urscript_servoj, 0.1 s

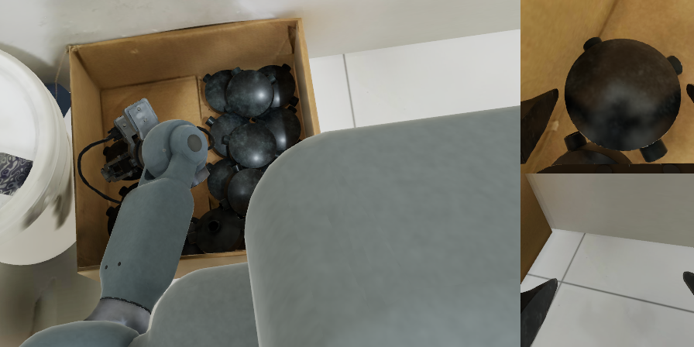R joints -120 48 42 113 33 -1 -6, 309 -335 237, 79 21 -57, 26 -97 1, 101. L joints 63 -77 -8 -80 -59 32 -66, 403 274 46, 27 38 -88, 48 -85 -22, 101. Camera 36 73 1245, 24 -3 -97, -14 -99 0
servoj([-2.0916, 0.8372, 0.7250, 1.9722, 0.5837, -0.0140, -0.1013]) # right
rq_move(0) # right
servoj([1.0987, -1.3516, -0.1446, -1.4042, -1.0309, 0.5623, -1.1490]) # left
rq_move(0) # left

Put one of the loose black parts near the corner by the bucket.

servoj([1.0796, -1.3163, -0.0975, -1.3741, -1.0732, 0.5238, -1.1372]) # left
rq_move(72) # left
